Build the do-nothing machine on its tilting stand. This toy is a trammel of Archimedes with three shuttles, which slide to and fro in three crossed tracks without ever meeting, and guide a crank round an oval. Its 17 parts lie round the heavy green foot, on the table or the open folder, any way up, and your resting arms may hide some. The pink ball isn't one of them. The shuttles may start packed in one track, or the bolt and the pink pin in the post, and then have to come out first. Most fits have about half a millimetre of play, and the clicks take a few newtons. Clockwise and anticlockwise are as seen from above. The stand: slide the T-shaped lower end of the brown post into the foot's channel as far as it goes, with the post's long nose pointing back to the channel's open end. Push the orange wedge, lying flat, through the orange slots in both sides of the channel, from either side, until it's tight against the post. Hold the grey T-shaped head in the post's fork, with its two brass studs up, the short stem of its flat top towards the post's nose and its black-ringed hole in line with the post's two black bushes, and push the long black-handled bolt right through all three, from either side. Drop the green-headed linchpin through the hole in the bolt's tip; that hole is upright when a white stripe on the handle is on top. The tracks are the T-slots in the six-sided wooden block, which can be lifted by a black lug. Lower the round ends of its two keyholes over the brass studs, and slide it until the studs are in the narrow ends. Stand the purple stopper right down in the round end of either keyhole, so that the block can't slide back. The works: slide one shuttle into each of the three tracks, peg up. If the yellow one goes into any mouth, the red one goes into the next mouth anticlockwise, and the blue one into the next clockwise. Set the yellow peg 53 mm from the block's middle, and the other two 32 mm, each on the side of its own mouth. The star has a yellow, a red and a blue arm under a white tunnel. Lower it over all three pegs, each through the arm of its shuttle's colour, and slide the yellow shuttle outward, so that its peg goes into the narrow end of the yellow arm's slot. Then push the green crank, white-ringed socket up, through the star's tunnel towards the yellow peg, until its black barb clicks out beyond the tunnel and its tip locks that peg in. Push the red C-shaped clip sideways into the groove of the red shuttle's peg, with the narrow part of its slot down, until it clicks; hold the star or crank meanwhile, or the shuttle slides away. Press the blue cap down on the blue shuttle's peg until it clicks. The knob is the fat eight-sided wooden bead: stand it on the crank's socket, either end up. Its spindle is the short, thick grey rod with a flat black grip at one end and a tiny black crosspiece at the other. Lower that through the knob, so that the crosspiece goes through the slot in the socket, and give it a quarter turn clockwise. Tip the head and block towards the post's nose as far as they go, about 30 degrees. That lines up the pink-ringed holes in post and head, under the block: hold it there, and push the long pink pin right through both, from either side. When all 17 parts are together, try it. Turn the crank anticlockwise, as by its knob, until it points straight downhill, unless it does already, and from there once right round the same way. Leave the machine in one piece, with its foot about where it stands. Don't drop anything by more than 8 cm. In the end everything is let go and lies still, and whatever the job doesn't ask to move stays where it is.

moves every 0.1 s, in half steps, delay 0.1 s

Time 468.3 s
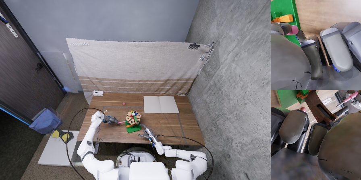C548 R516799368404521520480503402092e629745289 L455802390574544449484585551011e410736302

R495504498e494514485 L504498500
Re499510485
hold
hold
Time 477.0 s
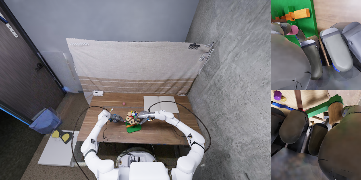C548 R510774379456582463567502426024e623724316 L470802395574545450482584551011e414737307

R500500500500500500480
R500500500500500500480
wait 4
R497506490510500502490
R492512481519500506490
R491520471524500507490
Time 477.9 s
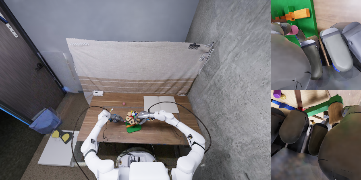C548 R509774378454584469567509426024e625725314 L470802395574545450482584551011e414737307

R494528467526500506490
R491530466527500508490
R492532468524500507490
R498524479514502504490
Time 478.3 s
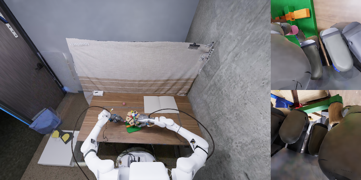C548 R506778373450585487566528430024e629728307 L470802395574545451482584551011e414737307

R498520483511502503490
R495516487516500505490
R494518485516500505490
R499516489508502502490
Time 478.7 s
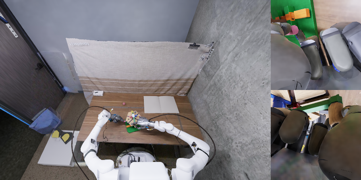C548 R505781371447585496565537434024e630730303 L470802395574545450482584551011e414737307

R500514491506502503490
R498514492511500503490
R497516490511500503490
R500516491510500502490
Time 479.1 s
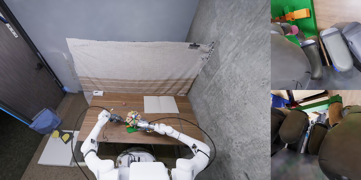C548 R504783369445583502564544437024e631732301 L470802395574545450482584551011e414737307

R502516492510500502490
R504510495
R504506498
hold
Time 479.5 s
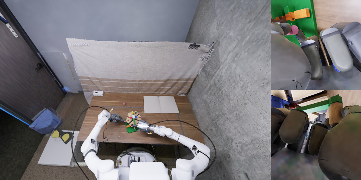C548 R504785368444583505564547439024e631733299 L470802395574545450482584551011e414737307

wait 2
L505500502
L511500503
L514500504
L514500506
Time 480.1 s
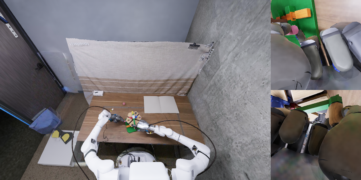C548 R504785368444583505564547439024e631733299 L472802395574545451482584551011e414737307

L509500504
L505500502
hold
hold
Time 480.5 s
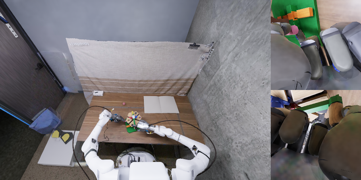C548 R504785368444583505564547439024e631733299 L473802395574545450482584551011e415738308

L505500502
L511500503
L514500504
L514500504
L508500502
hold
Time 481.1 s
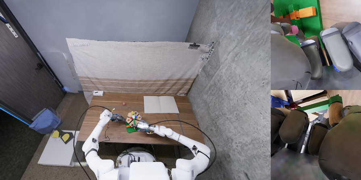C548 R504785368444583505564547439024e631733299 L475802396574545451482584551011e416738308

hold
hold
L505500502
L508500502
L511500503
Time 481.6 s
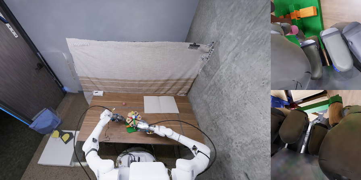C548 R504785368444583505564547439024e631733299 L476802396574545451482584551011e416738309

L511500503
L505500502
hold
hold
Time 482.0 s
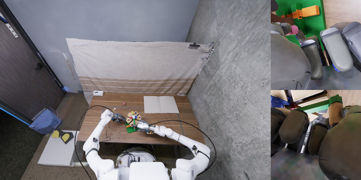C548 R504785368444583505564547439024e631733299 L477802397574545450482584551011e417738309

hold
L501500502
L503500501
L505500502
L505500502
L505500502
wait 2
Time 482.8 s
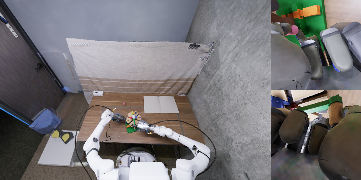C548 R504785368444583505564547439024e631733299 L478802397574545451482584551011e417738310

hold
L503500501500502500517
L503500501500502500517
L503500501500500500513
L496502497
L495502498
